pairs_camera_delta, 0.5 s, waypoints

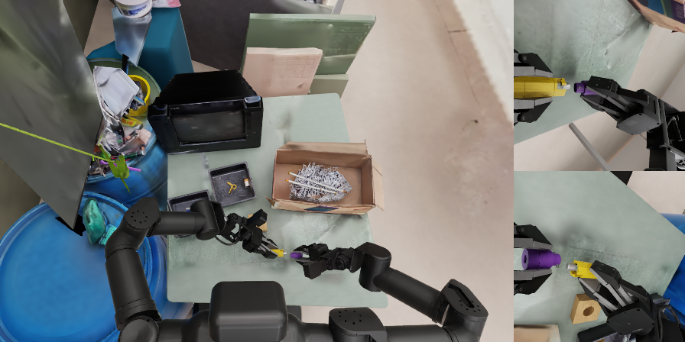R 155 308 1217, -64 11 76, -20 -98 -2, 26. L 61 299 1231, 78 54 31, -11 61 -79, 26. Camera 1314, 2 -38 -92

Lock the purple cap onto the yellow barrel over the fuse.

R: position x=-7 y=-9 z=-4 rotation rx=+3.6 ry=+1.7 rz=-1.6 grip=-26 | L: position x=+0 y=+0 z=+0 grip=-26
